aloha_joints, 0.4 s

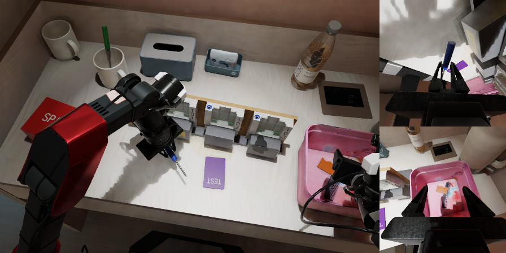R joints 12 87 -49 1 -20 14, 350 -309 144, 80 -17 -57, -21 -98 0, 77. L joints -33 128 -110 66 -16 -80, 329 104 56, 2 -23 -97, 78 -61 16, 15. Camera 46 -7 692, 49 10 -86, 21 -98 0
[-0.569, 2.240, -1.912, 1.158, -0.272, -1.400, 0.15, 0.211, 1.517, -0.853, 0.024, -0.341, 0.249, 0.76]

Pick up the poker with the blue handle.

[-0.628, 2.279, -1.921, 1.210, -0.198, -1.546, 0.00, 0.211, 1.517, -0.853, 0.024, -0.341, 0.249, 0.77]
